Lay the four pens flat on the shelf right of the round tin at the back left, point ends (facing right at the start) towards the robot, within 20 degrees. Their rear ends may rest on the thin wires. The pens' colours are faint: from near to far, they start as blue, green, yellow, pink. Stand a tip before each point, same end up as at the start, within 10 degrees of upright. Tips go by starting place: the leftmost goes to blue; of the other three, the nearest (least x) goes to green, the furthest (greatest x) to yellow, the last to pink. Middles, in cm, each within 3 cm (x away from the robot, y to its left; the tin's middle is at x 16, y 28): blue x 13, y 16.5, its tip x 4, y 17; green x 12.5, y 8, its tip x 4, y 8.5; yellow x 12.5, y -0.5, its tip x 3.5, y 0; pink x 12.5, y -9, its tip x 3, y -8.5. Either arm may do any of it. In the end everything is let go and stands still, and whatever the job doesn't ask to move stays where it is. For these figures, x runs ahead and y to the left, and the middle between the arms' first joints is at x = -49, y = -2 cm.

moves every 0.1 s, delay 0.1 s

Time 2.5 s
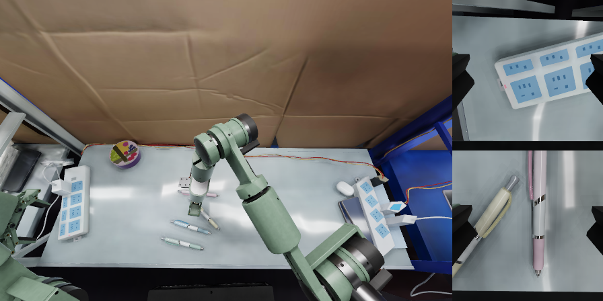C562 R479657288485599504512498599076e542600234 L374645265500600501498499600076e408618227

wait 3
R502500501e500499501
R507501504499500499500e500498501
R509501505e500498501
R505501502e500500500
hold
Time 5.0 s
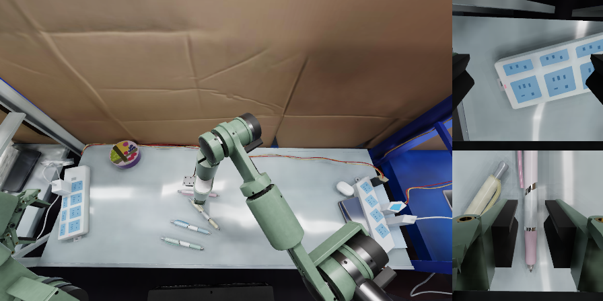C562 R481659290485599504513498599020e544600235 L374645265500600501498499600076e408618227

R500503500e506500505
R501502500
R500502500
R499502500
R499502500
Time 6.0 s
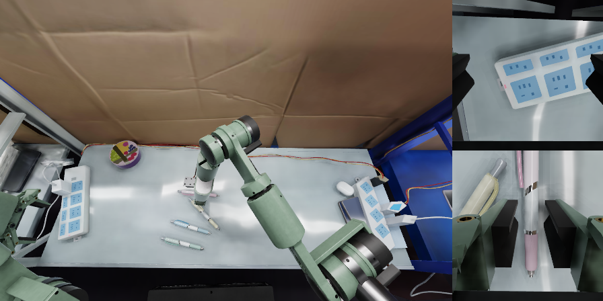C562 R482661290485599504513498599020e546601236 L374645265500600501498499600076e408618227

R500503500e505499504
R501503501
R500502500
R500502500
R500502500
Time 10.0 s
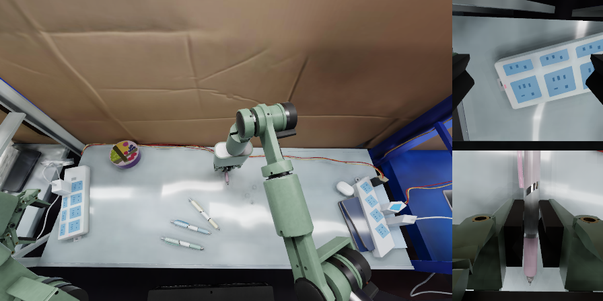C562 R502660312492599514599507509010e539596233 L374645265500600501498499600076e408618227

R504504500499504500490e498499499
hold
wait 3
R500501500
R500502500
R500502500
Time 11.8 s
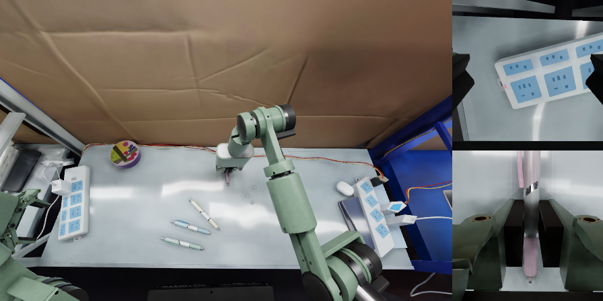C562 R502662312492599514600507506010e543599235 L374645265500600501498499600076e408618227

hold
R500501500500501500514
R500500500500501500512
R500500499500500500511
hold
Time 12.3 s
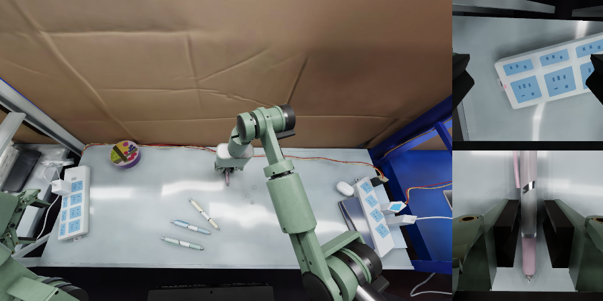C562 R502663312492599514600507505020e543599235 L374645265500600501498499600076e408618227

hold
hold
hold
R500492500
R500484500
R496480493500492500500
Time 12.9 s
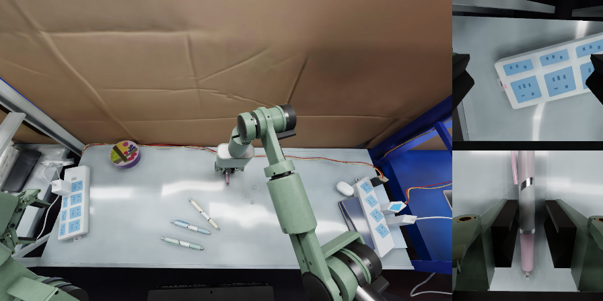C562 R503661311492599513600507504020e543599235 L374645265500600501498499600076e408618227

R492479486500483500500e506503503
R495488490500489500500e507503503
R501497498
hold
hold
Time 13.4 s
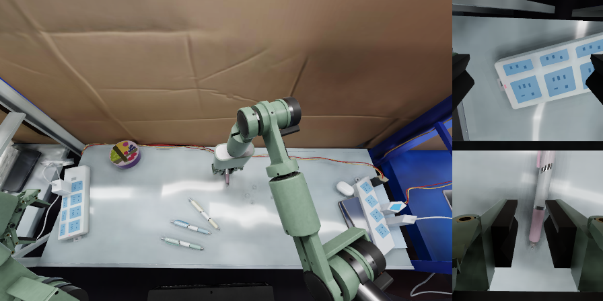C562 R501655307490599512598507520020e544601233 L374645265500600501498499600076e408618227

R495502493501496500500e499505495
R484506472502484499500e499520483
R470511444504470498500e499533468
R460513422504462498500e499539459
R461511418503464499500e500534460
R474507440502475500500e500522472
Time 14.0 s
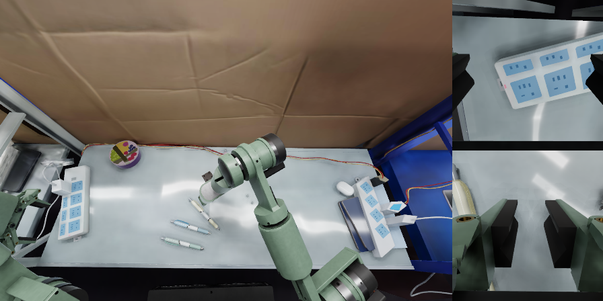C562 R487658279485598513575502566020e544612223 L374645265500600501498499600076e408618227

R490503474500490500500e500509488
R498501495
hold
hold
hold
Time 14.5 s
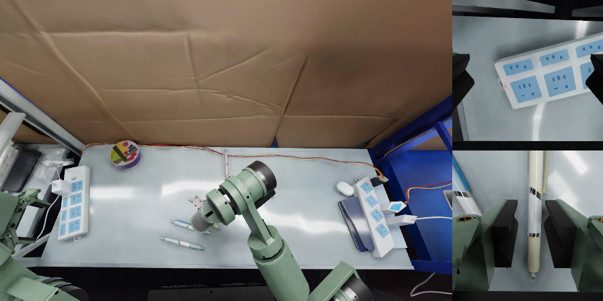C562 R485660272484598512569502573020e545617217 L374645265500600501498499600076e408618227

R501501500
R502501500
R502502499
R502502500500501500500e515501512
R502502500e517500516
R503502501
R501502500
R500502500
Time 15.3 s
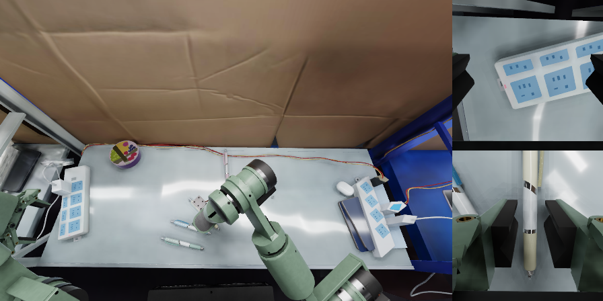C562 R486661272485598512570502572020e550617221 L374645265500600501498499600076e408618227

R500502500e511499510
R500503500e513499512
R502503502
R500502500
R500502500
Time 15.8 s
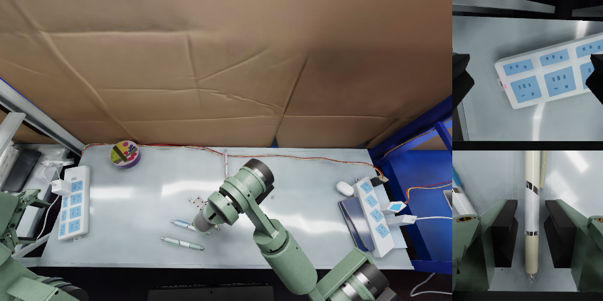C562 R486662271484598512569502572020e553617224 L374645265500600501498499600076e408618227

R500503500e508499508
R500503500e510498509
R501502501
R500502500
R500502500
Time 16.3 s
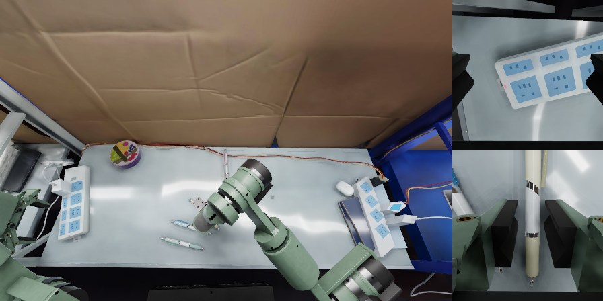C562 R486663271484598512569502572020e555617226 L374645265500600501498499600076e408618227

hold
hold
hold
R501499500
R501498499
hold
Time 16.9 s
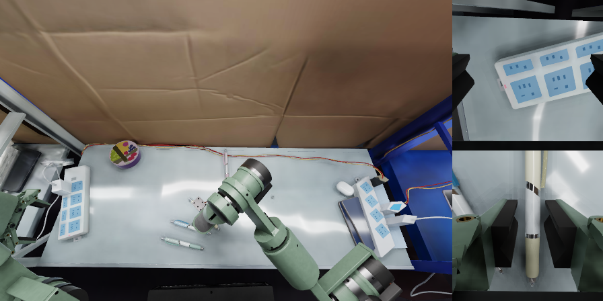C562 R486663271484598512570503572020e555617226 L374645265500600501498499600076e408618227

hold
hold
hold
R500501500500500500479
R500500500500500500479
R500500500500500500488
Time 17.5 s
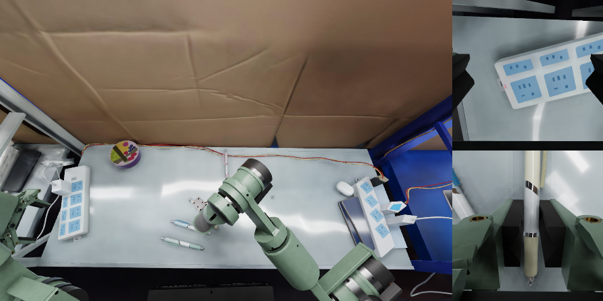C562 R486663271484598512570503572010e555616226 L374645265500600501498499600076e408618227

R500500500500500500491
R500500500500500500491
R500500500500500500491
R500492500
R500484500
R499480509500508500490
R499479517500517500490
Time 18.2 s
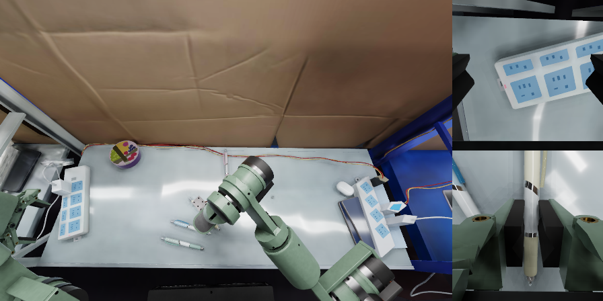C562 R486658273485598512573502568010e554615227 L374645265500600501498499600076e408618227

R499487511500511500490e496489510
R499496503e502495507
hold
hold
hold
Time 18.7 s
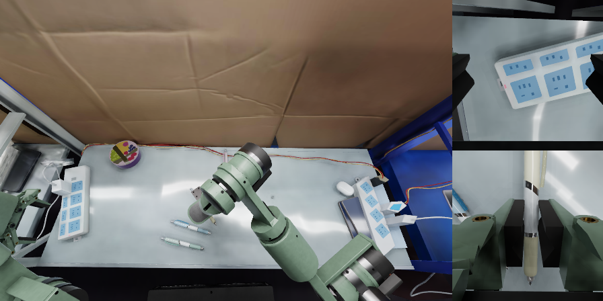C562 R485654276486598514579502561010e551610230 L374645265500600501498499600076e408618227

hold
R499499506500502501490e499499500
R496496524501509504490e494495501
R495494543501517507490e488489502
R496495555500523508490e483484503
R498500557498525508490e480480504
R499506550497524508490e480479504
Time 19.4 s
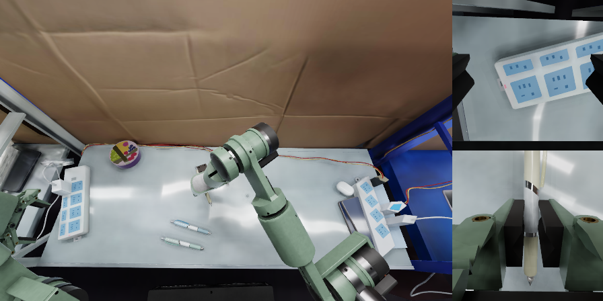C562 R484654298481597518594512532010e546605231 L374645265500600501498499600076e408618227

R499513539497521506490e482481502
R497516527496516504490e484482502
R496515515497510503490e488485502
R496509507498506502490e493492500
R498504502e497496500
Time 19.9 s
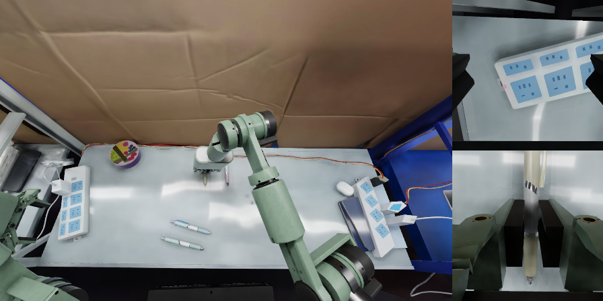C562 R482661311479596518598520505010e539598232 L374645265500600501498499600076e408618227

hold
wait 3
R500501500
R499502500
hold
R500502500e508503505
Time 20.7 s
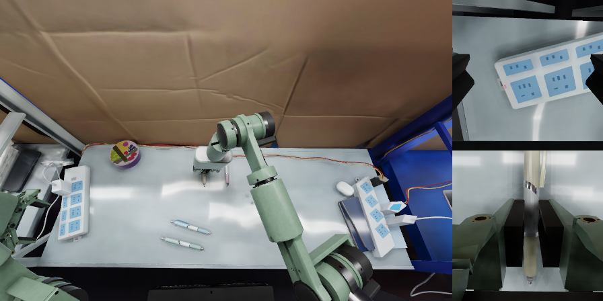C562 R482661311479596518598520505010e539597232 L374645265500600501498499600076e408618227

R500502500e510504506
R502503501
hold
hold
hold
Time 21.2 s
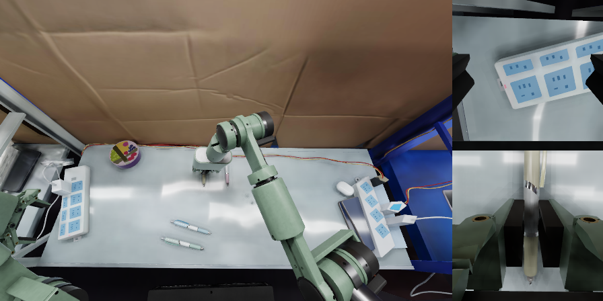C562 R481662311479596518598521505010e541598234 L374645265500600501498499600076e408618227

hold
R500500500500500500514
R500499500500500500512
R500500500500500500511
hold
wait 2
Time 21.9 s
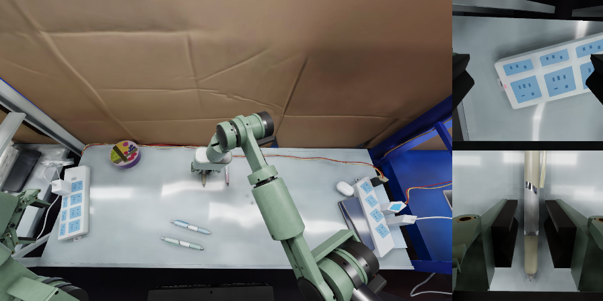C562 R481662311479596518598521505020e541598234 L374645265500600501498499600076e408618227

hold
R500492500
R500484500
R506479496500491500500
R512478490500483500500
R509488494500490500500e514505506
R503498498e509503505
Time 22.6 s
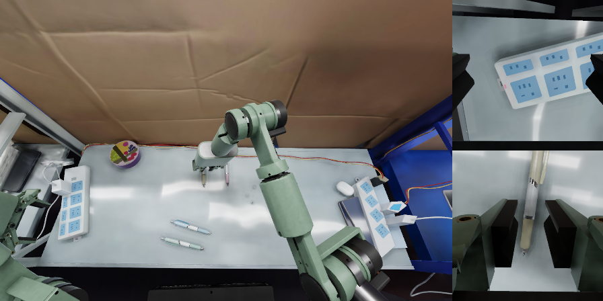C562 R484652309476596515596521520020e542597235 L374645265500600501498499600076e408618227

hold
hold
hold
R504500500e503503499
R513500500502498500500e510510498
R525501499504496500500e519520496
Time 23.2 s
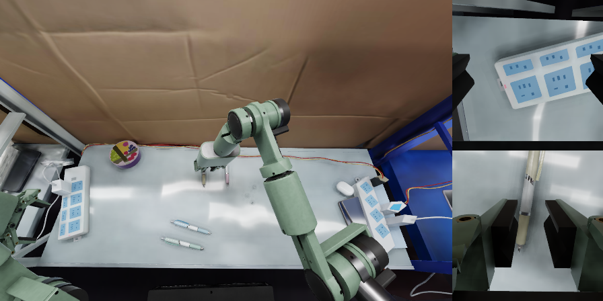C562 R487652309476596516596521521020e547601236 L374645265500600501498499600076e408618227

R536502495504493499500e527527493
R542503488505490497500e532530491
R544505479506488496500e538534486
R544507469506485495500e541535482
R541509462506484494500e541533480
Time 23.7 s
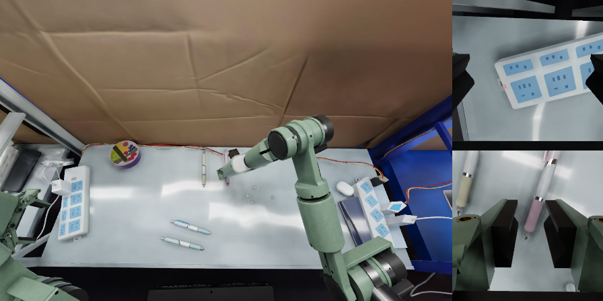C562 R508653301477595521590513542020e562615231 L374645265500600501498499600076e408618227

R536510458505484494500e538529479
R530510459503484494500e533523480
R522508466502487495500e525516484
R513505478501493497500e516510490
R506503491e507504496
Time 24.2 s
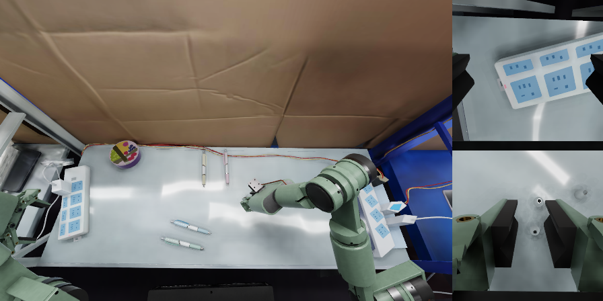C562 R521657283480595522578502563020e577625223 L374645265500600501498499600076e408618227

R502501498
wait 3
R500501501
R500501502
R501501502
R501502502
R501502502
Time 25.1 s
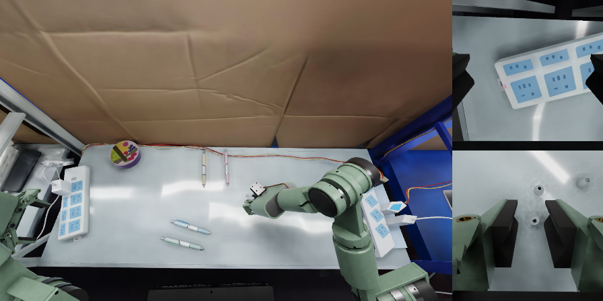C562 R522658283480595522577502563020e579626223 L374645265500600501498499600076e408618227

R500501502
hold
R500502501
R500503501
R500502500
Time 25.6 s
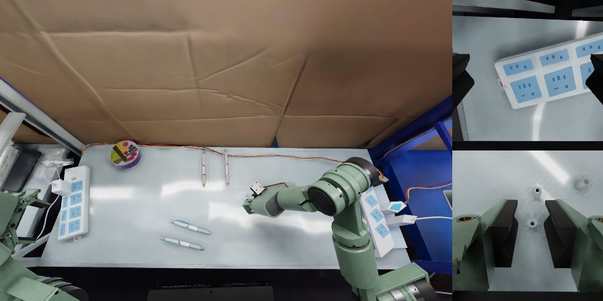C562 R522658284480595522577502563020e579626222 L374645265500600501498499600076e408618227

R500502500
R500502500
hold
R500502501
R500502501
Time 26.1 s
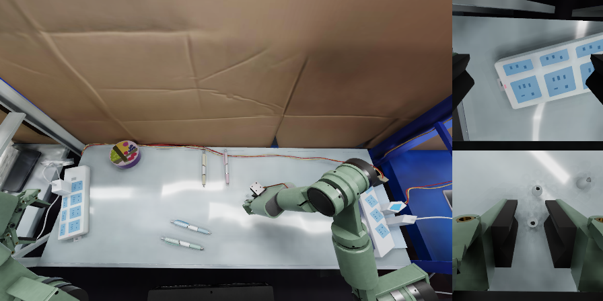C562 R522659284480595522577502563020e579627222 L374645265500600501498499600076e408618227

R500503500
R500503500
R500502500
hold
R500502500
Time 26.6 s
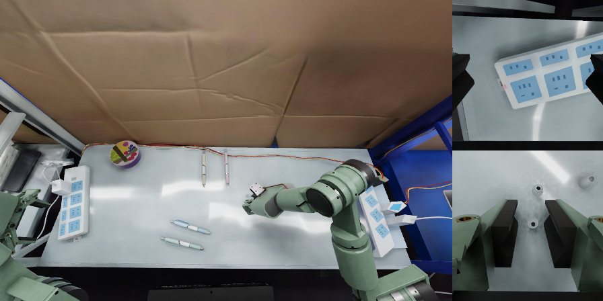C562 R522660284480595522577502563020e579627221 L374645265500600501498499600076e408618227

R500503501
R500503500
R500502500
R500502500
hold
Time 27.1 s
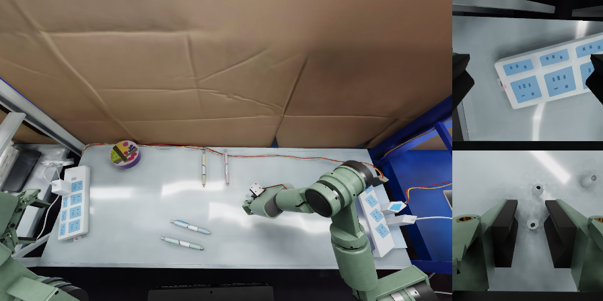C562 R522661284480595522577502563020e580627221 L374645265500600501498499600076e408618227

hold
hold
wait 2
R500501500500500500479
R500501500500500500479
R500500500500500500488
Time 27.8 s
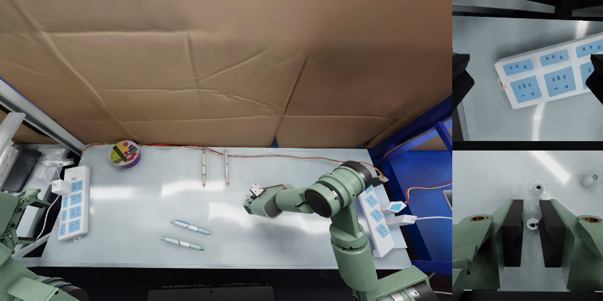C562 R522662284480595522577502563007e580627221 L374645265500600501498499600076e408618227

R500500500500500500493
R500500500500500500493
R500500500500500500493
R500492500
R500484501
R492481502500496500493
R484478503500493500493
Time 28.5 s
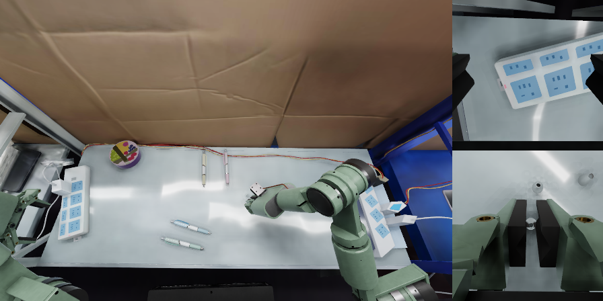C562 R522658284480596521576502565007e579626223 L374645265500600501498499600076e408618227

R490487502500496500493
R496496501
hold
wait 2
R496500502e498499500
R484500508500500501493e490496503
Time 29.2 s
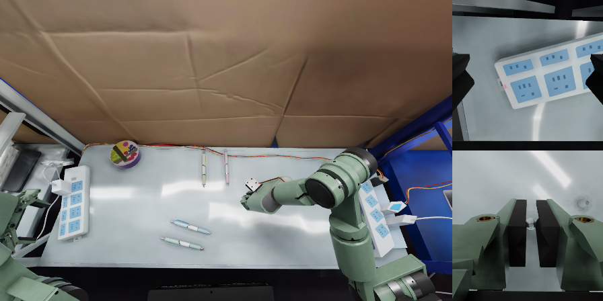C562 R518654285479596520573502568007e574622227 L374645265500600501498499600076e408618227

R469501514500499502493e479491506
R455501519499498503493e470486509
R444502520499497503493e463480510
R436503518500496502493e459477509
R433505513500495501493e457474508
